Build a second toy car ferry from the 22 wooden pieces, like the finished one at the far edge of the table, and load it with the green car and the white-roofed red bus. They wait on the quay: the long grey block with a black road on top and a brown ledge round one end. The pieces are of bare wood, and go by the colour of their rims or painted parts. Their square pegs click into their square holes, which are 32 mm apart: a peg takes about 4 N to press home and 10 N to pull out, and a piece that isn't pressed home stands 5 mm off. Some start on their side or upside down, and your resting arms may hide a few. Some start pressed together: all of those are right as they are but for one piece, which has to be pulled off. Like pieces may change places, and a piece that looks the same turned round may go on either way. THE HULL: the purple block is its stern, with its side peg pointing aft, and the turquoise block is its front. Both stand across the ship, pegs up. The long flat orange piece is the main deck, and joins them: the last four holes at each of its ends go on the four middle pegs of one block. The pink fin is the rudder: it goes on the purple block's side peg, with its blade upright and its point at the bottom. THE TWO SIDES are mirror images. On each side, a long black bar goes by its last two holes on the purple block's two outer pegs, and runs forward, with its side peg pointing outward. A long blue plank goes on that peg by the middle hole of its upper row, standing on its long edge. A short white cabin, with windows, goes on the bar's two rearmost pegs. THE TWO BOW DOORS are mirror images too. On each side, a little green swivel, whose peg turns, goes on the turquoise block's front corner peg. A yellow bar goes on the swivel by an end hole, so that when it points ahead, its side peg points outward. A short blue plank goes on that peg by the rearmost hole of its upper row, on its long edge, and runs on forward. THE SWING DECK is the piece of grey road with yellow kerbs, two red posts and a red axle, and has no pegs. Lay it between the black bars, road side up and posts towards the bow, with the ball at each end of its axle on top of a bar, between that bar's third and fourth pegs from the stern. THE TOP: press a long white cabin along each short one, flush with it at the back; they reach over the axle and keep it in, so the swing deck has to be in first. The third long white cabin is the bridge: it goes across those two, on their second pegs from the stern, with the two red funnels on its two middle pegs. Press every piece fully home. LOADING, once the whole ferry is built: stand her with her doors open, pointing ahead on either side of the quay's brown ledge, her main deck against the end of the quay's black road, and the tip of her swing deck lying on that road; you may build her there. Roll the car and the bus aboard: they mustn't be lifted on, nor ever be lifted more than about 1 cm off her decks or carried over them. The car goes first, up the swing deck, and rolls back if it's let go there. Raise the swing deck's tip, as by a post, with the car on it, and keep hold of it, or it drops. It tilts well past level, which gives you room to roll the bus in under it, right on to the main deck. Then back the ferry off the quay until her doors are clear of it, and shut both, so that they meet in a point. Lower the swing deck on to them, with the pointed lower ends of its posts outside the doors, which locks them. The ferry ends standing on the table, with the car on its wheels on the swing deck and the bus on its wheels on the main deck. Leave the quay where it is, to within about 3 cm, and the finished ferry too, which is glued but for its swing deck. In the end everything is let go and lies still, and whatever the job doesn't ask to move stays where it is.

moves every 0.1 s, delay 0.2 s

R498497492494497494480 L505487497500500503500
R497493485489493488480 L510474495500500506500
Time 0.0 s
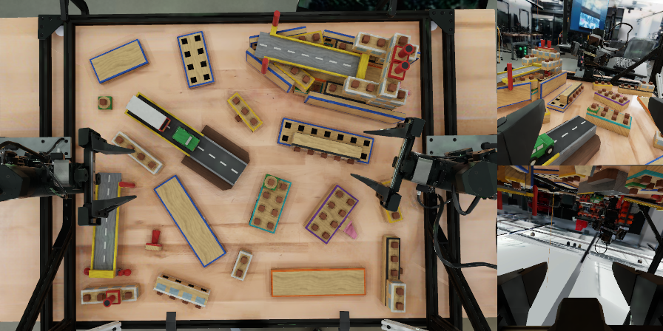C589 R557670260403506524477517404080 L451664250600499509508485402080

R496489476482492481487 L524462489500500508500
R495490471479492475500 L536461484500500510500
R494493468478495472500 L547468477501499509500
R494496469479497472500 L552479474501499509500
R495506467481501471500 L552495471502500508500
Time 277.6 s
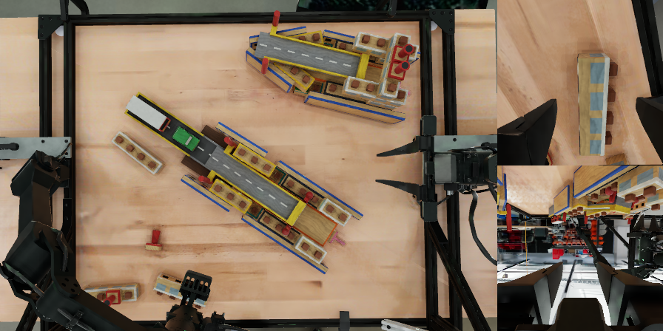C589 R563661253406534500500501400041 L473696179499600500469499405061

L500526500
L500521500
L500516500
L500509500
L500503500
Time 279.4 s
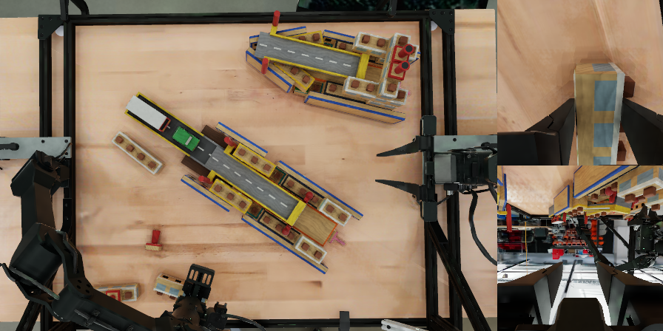C589 R563661253407536501499499400047 L473707178500600499469499405032

R485461499475515484500 L533471517499483488490
R476459498474520483500 L545474525499476483490
R469463496476522483500 L548475527498475482490
R462471494479523484500 L547475532497473482490
R458477492481524484500 L545474534497473482490
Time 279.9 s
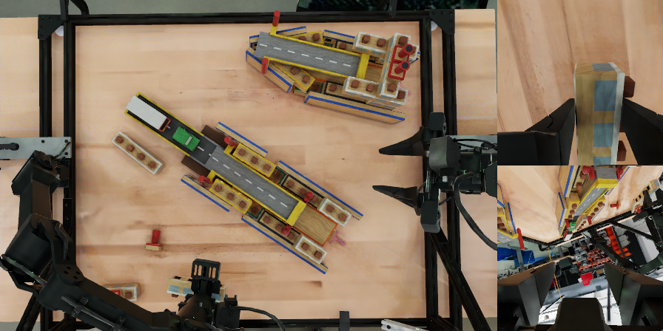C589 R554642251421561506466465413060 L489693188520598502497502400032

R465486491487520488500 L541471537497473482490
R473493492492515492500 L539470538496473482490
R486497496496507497500 L536468540495474481490
R496499499498503499500 L533468541495474481490
L529467543495474482490
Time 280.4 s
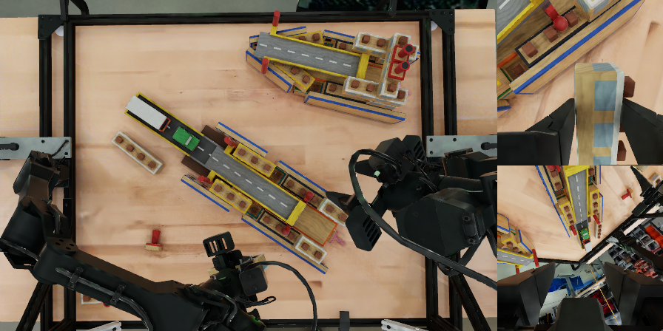C589 R538637247438577513435459435060 L509679206547587513542491410032

L526465545495474482490
L522464546494474481490
L520463547494475480490
L515464547494475480490
L512463548494476480490
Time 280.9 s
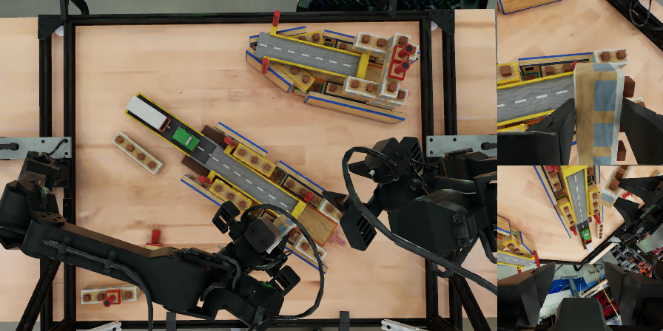C589 R538637247438577513435459436060 L522662229564570532570465437032

L508462548493476479490
L505462549493476479490
L500463548494477479490
L497464546494478480490
L497473536495484484490
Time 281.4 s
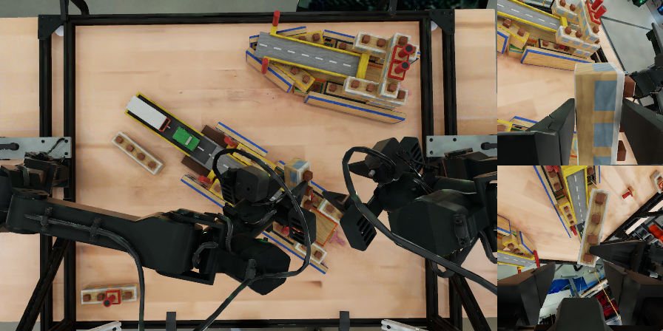C589 R538637247438577513435459436060 L525644253567550554571435473032

L496479525497488488490
L498491512499494494490
L499497503
hold
hold
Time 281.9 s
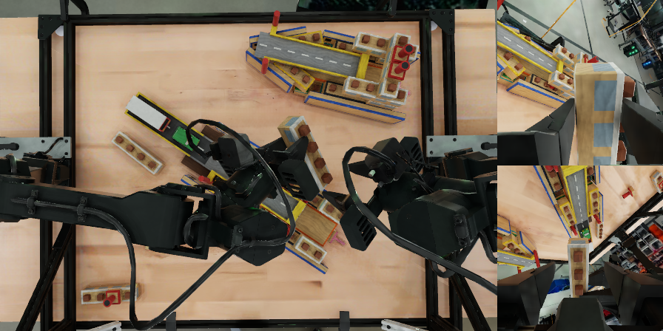C589 R538637247438577514435459436060 L524635264565541565561422488032

hold
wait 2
R495507501501499500500
R490515502
R486519503
R485519504
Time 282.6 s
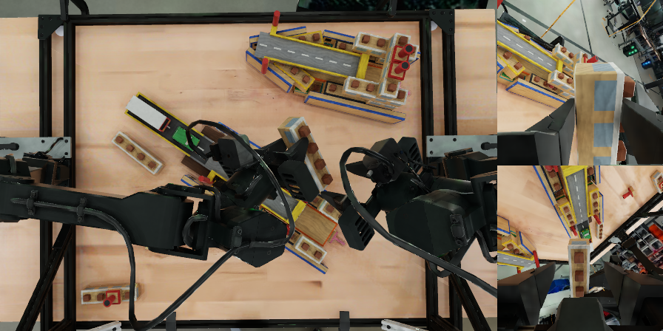C589 R537639247438577514436460435060 L524635264565541564561422488032

R487517503
R489514503
R494508502
R498503501
R500501500500500499460
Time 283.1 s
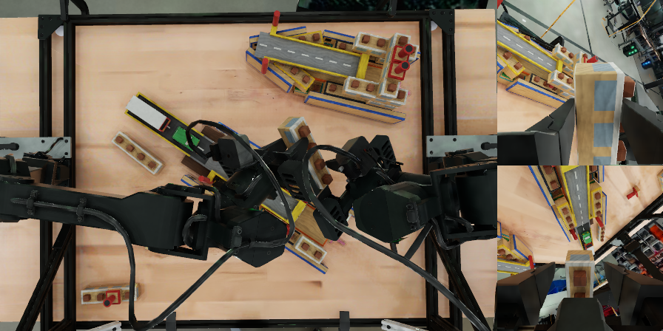C589 R531647248438577514436460435060 L524635264565541564561422488032

R500501500500500499460
R500501500500500500460
R500501501500500500470
R500501500500500499470
R500500500500500500470
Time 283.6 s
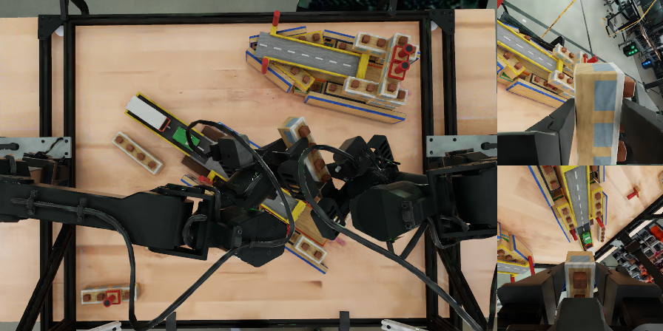C589 R531647249438577514435460435031 L524635264565541564561422487032

hold
hold
hold
hold
hold
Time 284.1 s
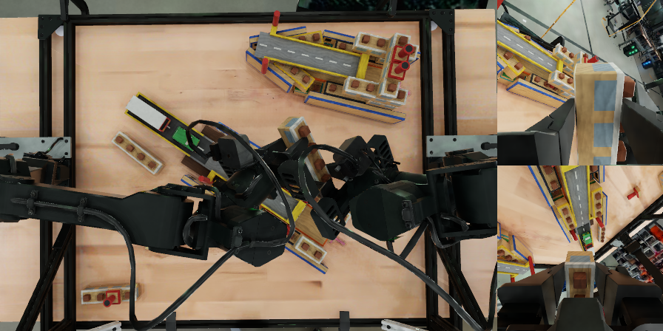C589 R531647249438578514435460435031 L524635264565541564561422487032

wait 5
L500500501500500500517
L500500500500501500517
L500501500500500500515
hold
hold
hold
hold
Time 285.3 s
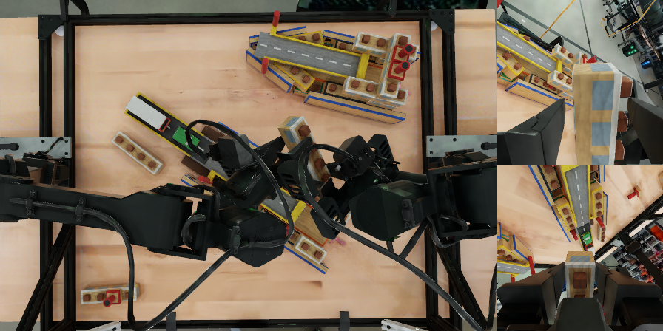C589 R531647249438578514435460435031 L524635264565540564561422487047

L490495491
L481489482
L486498468504506506532
L497511462508512512532
R514496500 L509527459513518517520
R528492499 L515534458515520518500
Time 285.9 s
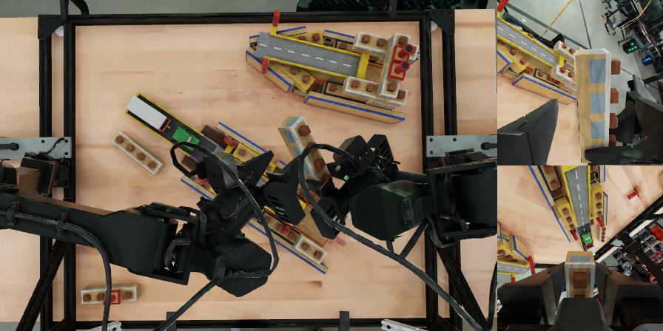C589 R531647249438578514435460435031 L520634253566542562566428479075

R538505490499496492490 L515538458517521518500
R540520482499492485490 L513539458517522518500
R528538473499488476490 L510539457517522517500
R514549465498486472490 L508540457517522517500
R511553463498485469490 L505539458517522516500
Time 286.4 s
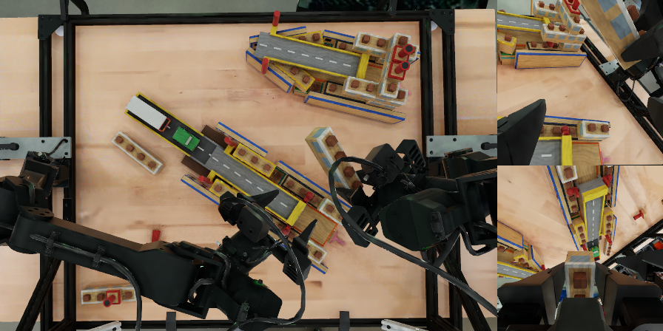C589 R547652243453588508436472429031 L526653232572550548568461438079

R514552463498486469490 L504539459517523515500
R514544472498490475490 L502533467514518511500
R512538480499493481490 L500525474511514508500
R506531490499496490490 L499513487505507504500
R502528497500498497490 L500503496502502502500
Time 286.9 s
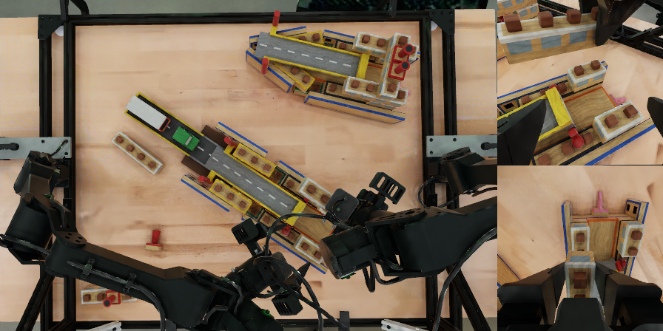C589 R554676228497600500444498417031 L528671214574557537548494412079

R500516500
R500505500
hold
hold
hold
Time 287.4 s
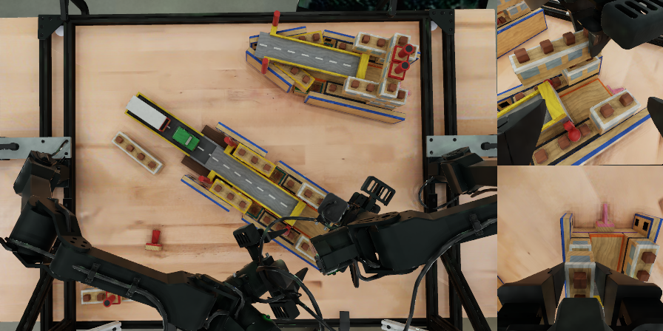C589 R555683227500600500446500416031 L528671213573558536546497411079

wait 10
R500503499
R500504499
R501506499
R500505500
R500505500
R501505500
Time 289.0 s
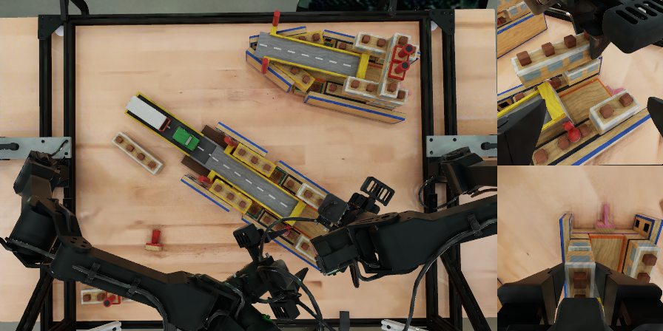C589 R555684227499600500446500416031 L528671213573558536546497411079

R502505500500501499490
R502505500
R502504500
R501504501500500498490
R502506501
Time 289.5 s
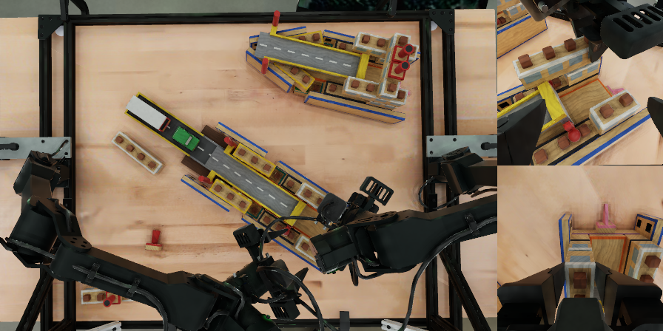C589 R555686227499600500445499416031 L528671213573558536546497411079

R502506500
R503506500
R503505501
R503506501500500498490
R504508501501500497490
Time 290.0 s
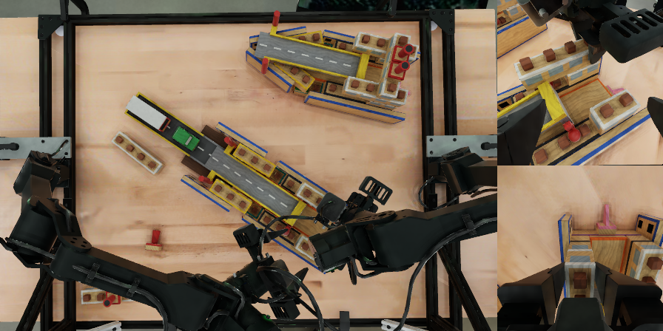C589 R555687227499600500445499416032 L528671213573558536546497411079

R504507501501500497490
R500500500500500500490
R500500500
R502503501
R502504501
R501503501 L495499512503503504481
R502502501 L490498520506506509481
R501501500500500499523 L481497535510509517488
R500502500500500500523 L475496543512512521500
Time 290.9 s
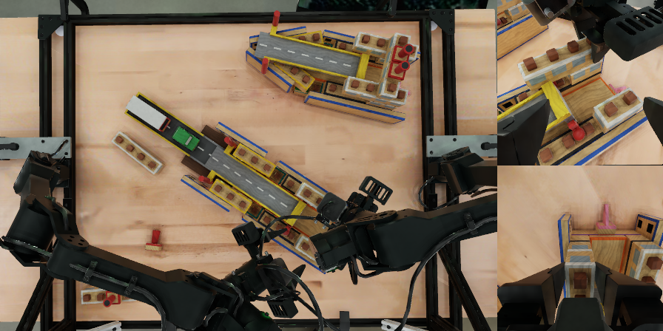C589 R555687227499600500445499416032 L526671217571560536543503410062

R501489500500500500521 L467497547512514523500
R501475501500500500505 L463497545511515523500
R502466508498496509500 L458499542508515523500
R505465516496491518500 L455501539507516523500
R507471523496487527500 L452507535504516522500
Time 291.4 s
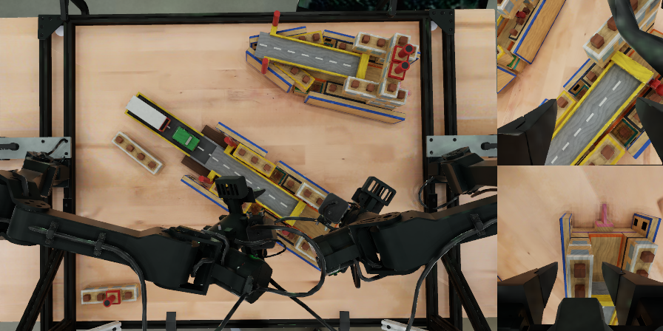C589 R555679228497600499446497416054 L509669239552579533514531406060

R508477526498486531500 L451513532503516522500
R510482527503486533500 L450520526501516521500
R511484525506487534500 L450524522499516519500
R511488523510489534500 L450528518497515517500
R510490523513491533500 L450530514496515516500
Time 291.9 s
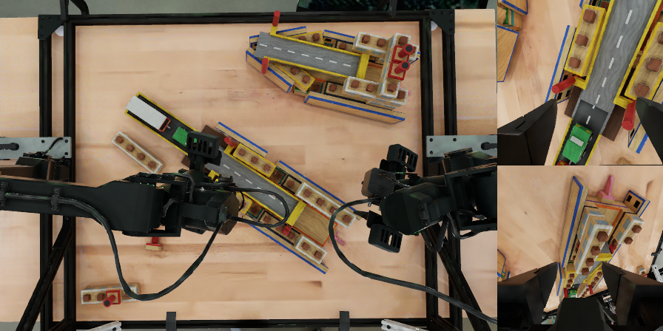C589 R559667240447584490477474406054 L484675253528593524476531408060

R509491521516493532500 L449532511494514515500
R508493521518495532500 L449530508493514514500
R506495516517497527500 L450529504492514512500
R505495515516500522500 L450528501491513511500
R503498506509500511500 L460522499492510509500
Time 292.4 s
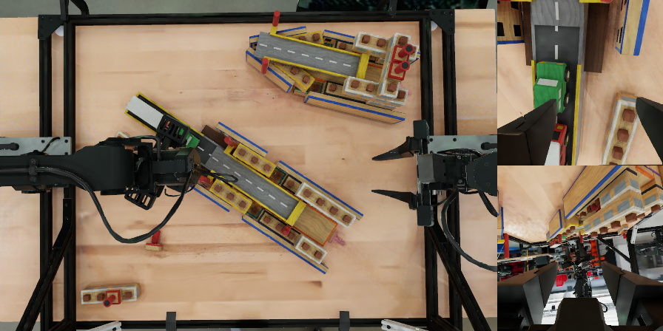C589 R563662251410544497500494400054 L458690258507599509448512415060

R501501503503500503500 L470515498494507506500
L486507499497504502500
L495503500
hold
hold
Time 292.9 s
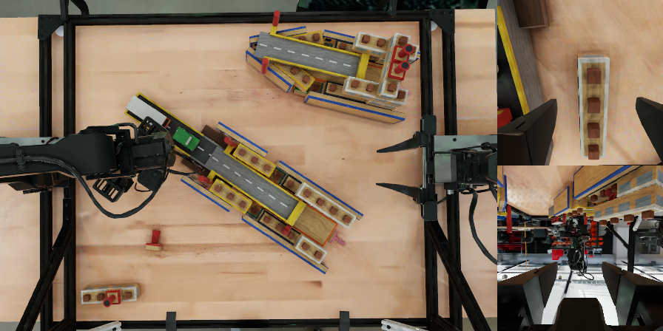C589 R563662253406535500500501400054 L445696258499600500439499421060

hold
hold
L499509499
L501517499
L500524500
L501524500500499500500
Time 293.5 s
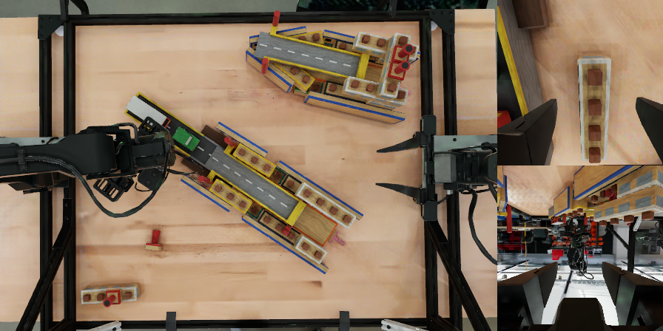C589 R563662253406535500500501400054 L445699257499600500438499421060

L500521499
L500516500
L499509500
L500503500
L500500500500500500460
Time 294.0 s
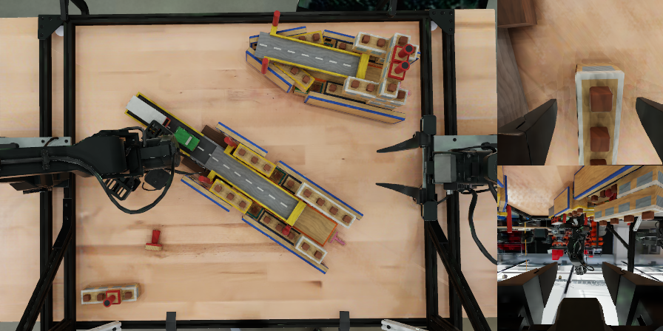C589 R563662253406535500500501400054 L445708257499600500439499421060

L500500500500500500460
L500500500500500500460
L500500500500500500469
L500500500500500500469
L500500501500500500469
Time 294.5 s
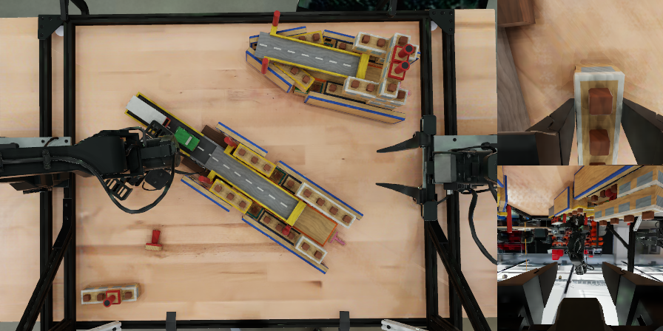C589 R563662253406535500500501400054 L445708257499600500439499421032

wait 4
L500485500
L501471500
L504454500
L504445501
L506438499500502499490
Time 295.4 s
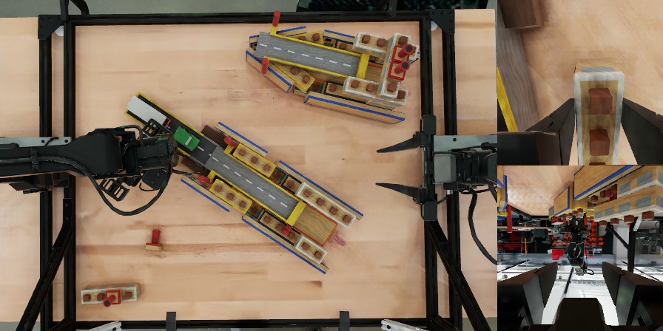C589 R563662253406535500500501400054 L446698257500600499439499421032

L504438497500505499490
R493490493498497497506 L515450487500520497490
R487480487497494494506 L526464478501533495490
R474470479496491490500 L534484470501539494490
R463467473495489487500 L535496468501539494490
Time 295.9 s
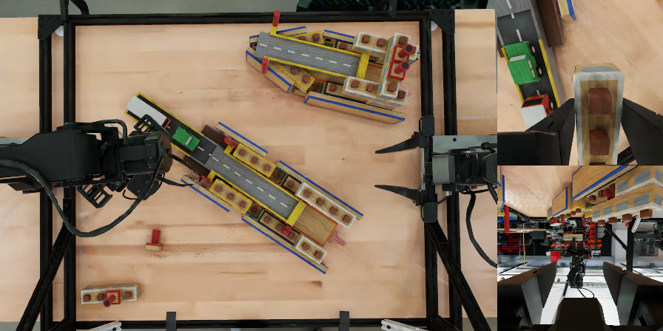C589 R561658250408538496504499400059 L453672253503600499421502438032

R454473469495488486500 L534504464502539494490
R450480468496489487500 L534504462502539493490
R449490466496490487500 L532505457502539493490
R449497465496491488500 L529506456502539493490
R450505463497491489500 L526507452502539492490
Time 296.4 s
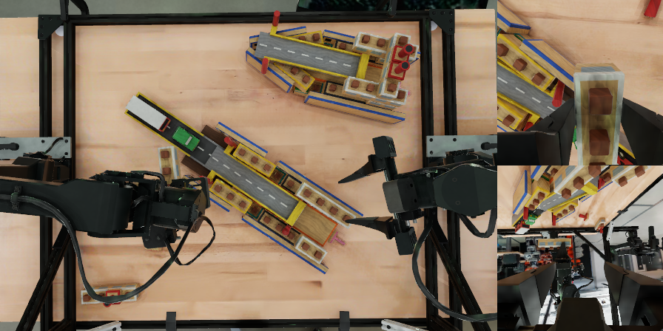C589 R539648234423559477521489403059 L471672235513599496401513501032

R451510462498491489500 L524508450503539492490
R454518462498493489500 L520508447503539492490
R456522461498493489500 L517509445503539492490
R461528461498493490500 L513510444503538491490
R464531461498494490500 L510509444503536490490
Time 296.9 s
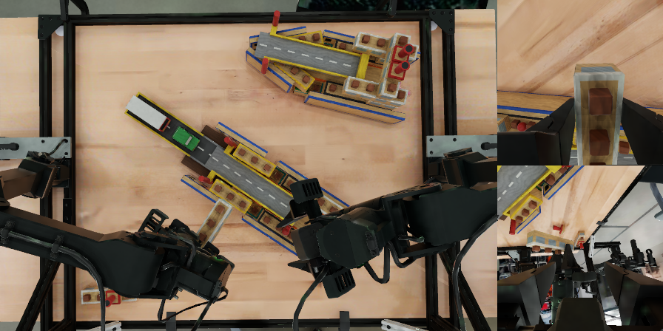C589 R516655215440572465531480407059 L483676210520597488427523564032

R473528470499496492500 L506508456502528493490
R481522477499497494500 L503506467501521495490
R491511489500498497500 L501504485501510497490
R497503496 L501502495501503499490
hold
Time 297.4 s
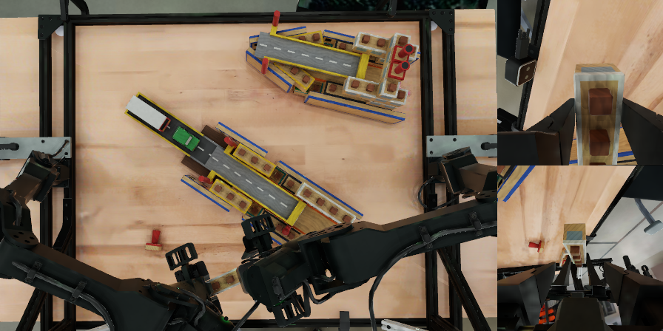C589 R504667201452578459535475410059 L486680190523595481465527590032

hold
hold
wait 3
R495507497
R491514493
R488517491
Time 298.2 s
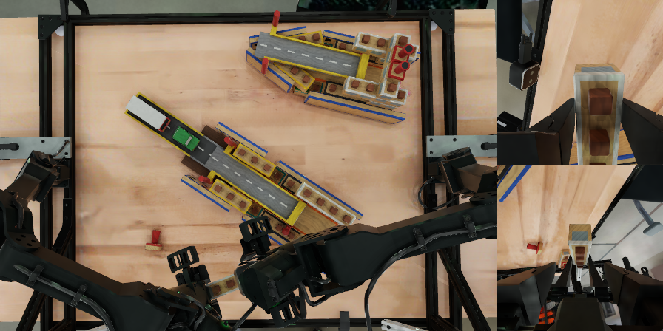C589 R504667201452578459535475410059 L486680190523596481464526590032

R488518491
R490515492
R492514493500499500500
R495507496
R498503498
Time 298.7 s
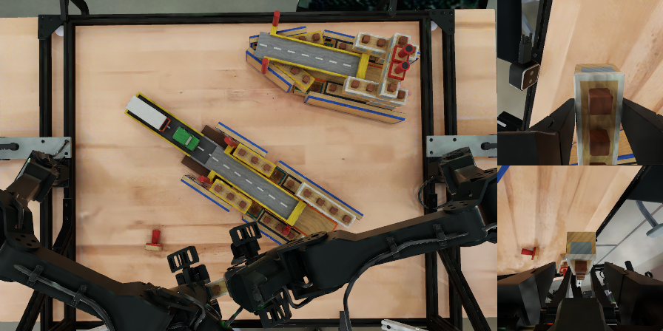C589 R499676197452578459536475410059 L486680190523596481464526590032

R500499499500500500460
R499500500500500500460
R500500499499500500460
R500500500500500500470
R500501500500500500470
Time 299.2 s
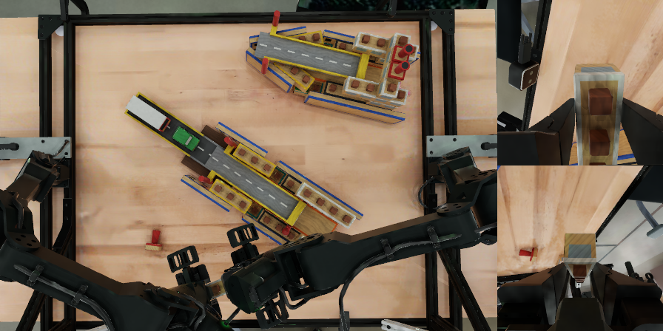C589 R498676196452578459536475410031 L486680190523596481464526590032

R500500500500500500470
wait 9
L500500500500500500517
L500500500500500500517
L500500501500500500515
hold
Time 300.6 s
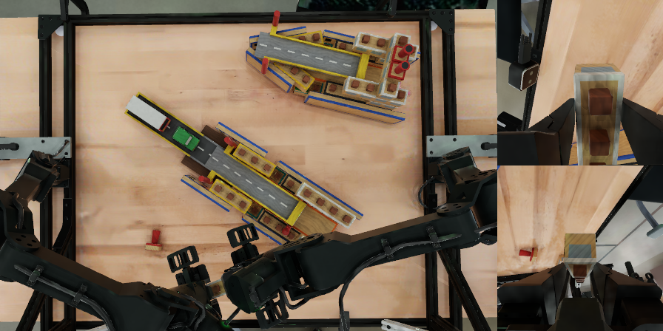C589 R499676196452578459536475410031 L486680190523596481464526590045

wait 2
R499498500
L496487503
L493472505
L481466514500500500533
L470468521500500500533
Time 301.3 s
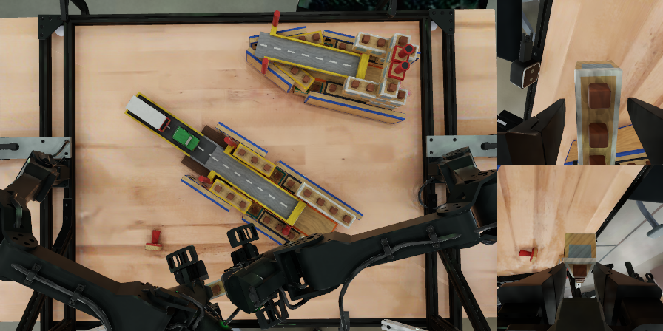C589 R498676196452578459536475410031 L485675191523595481464526589047

R511494504 L475482524494491502521
R522490510 L484493523488481504500
R538486517 L505503516482472506500
R547483522 L522504509479469507500
R554494522501505496490 L533505507478468508500
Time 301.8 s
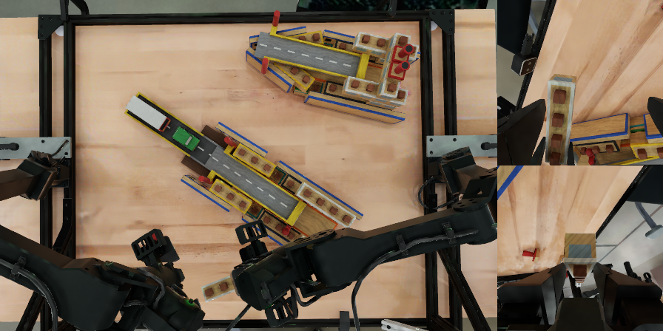C589 R506673200452578459535475410031 L476667201524593474444536575079

R555502521503510493490 L535506508478469509500
R546512516506521490490 L536505511477469510500
R535518513509529488490 L537505514477470510500
R523516508512534492490 L537503517476470511500
R516512507514535496490 L536503519476471511500
